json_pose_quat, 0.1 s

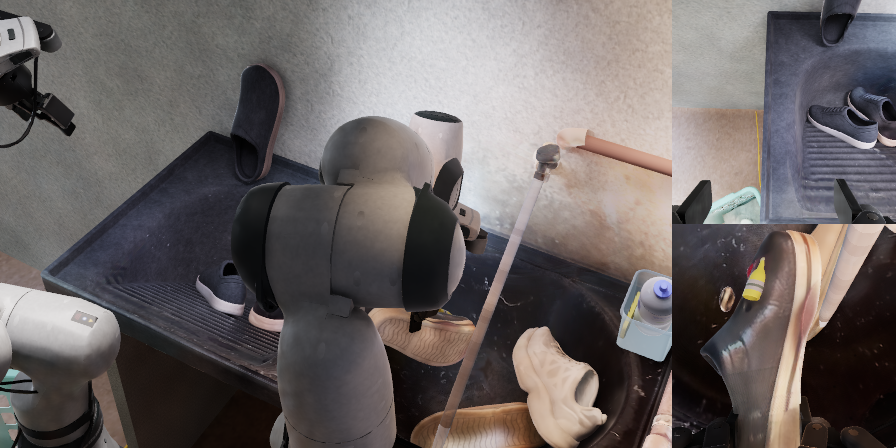R 403 -135 80, -23 -3 -97, -47 -87 14, 42. L 309 480 312, 47 0 -88, 0 -100 0, 89. Camera -465 -487 1085, 66 37 -65, 49 -87 0
{"right": {"position": [0.403, -0.135, 0.080], "rotation": [0.045, 0.961, -0.248, -0.109], "gripper": 0.042}, "left": {"position": [0.309, 0.480, 0.312], "rotation": [0.000, -0.970, 0.000, -0.241], "gripper": 0.089}}

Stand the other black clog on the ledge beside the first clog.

{"right": {"position": [0.403, -0.134, 0.080], "rotation": [0.034, 0.961, -0.242, -0.128], "gripper": 0.002}}
